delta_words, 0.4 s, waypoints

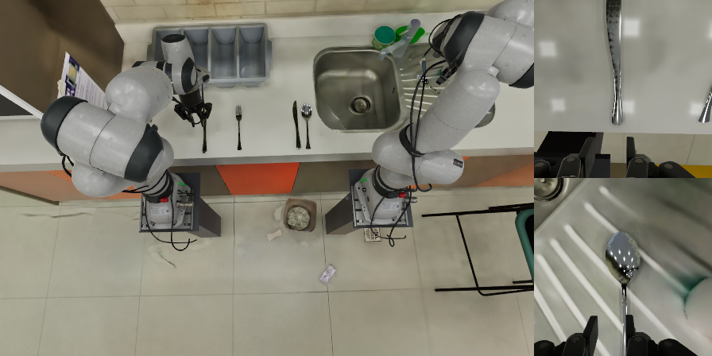R 712 1162 741, 0 100 0, 67 0 74, 29. L -278 1110 523, 2 94 -33, 100 0 4, 32. Camera 1241, -1 96 26, 100 1 0

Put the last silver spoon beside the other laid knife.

R right 24 down 3 near 1 ccw 1 close 1 L right 0 tipaway 0
